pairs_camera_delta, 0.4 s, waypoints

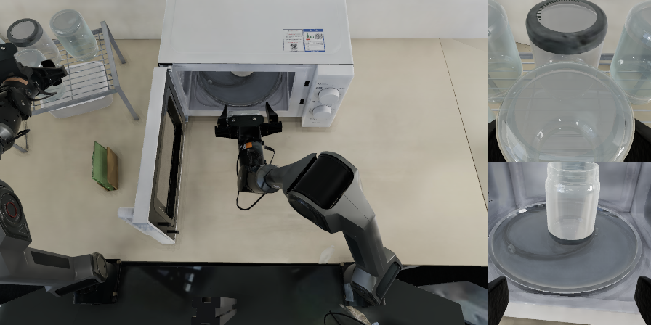R 6 -138 877, -6 -80 60, 100 -7 1, 99. L -485 -212 785, -26 -52 82, 95 -31 11, 75. Camera 866, -2 -38 -93

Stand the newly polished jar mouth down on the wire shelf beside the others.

R: position x=+1 y=-1 z=+0 rotation rx=+0.2 ry=+0.1 rz=+0.1 grip=+1 | L: position x=-1 y=+0 z=+0 rotation rx=+0.2 ry=-0.1 rz=-0.1 grip=-35
